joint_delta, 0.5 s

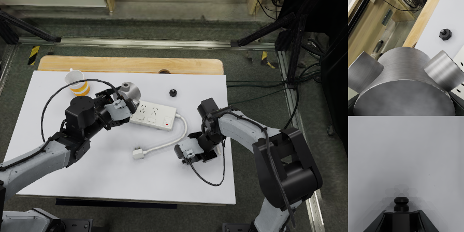R joints 24 110 64 -49 -36 -97, 238 -96 21, -31 51 -80, 87 50 -1, 27. L joints -23 87 39 27 7 47, 397 122 152, 81 -47 -36, -58 -49 -66, 72. Camera 15 -43 832, 43 0 -90, 3 -100 1

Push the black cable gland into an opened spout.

R505458529440486570487 L500500500500500500483
